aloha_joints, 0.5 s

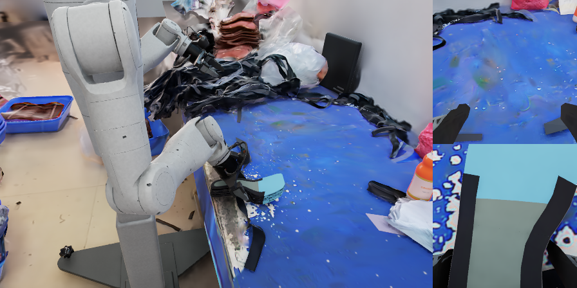R joints -84 -71 32 -98 68 15 -74, 343 -50 17, 53 -12 -84, -21 -98 1, 76. L joints 104 -75 -141 -113 15 36 -81, 364 405 264, 77 -30 -56, -37 -93 -1, 82. Camera 75 -765 683, 19 82 -54, 97 -23 0
[1.811, -1.301, -2.459, -1.977, 0.260, 0.626, -1.412, 1.00, -1.474, -1.233, 0.564, -1.708, 1.194, 0.269, -1.296, 0.92]

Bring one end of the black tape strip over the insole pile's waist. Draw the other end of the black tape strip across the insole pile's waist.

[1.813, -1.010, -2.140, -1.822, 0.241, 0.454, -1.405, 0.93, -1.585, -1.136, 0.705, -2.074, 1.273, 0.538, -1.444, 0.93]
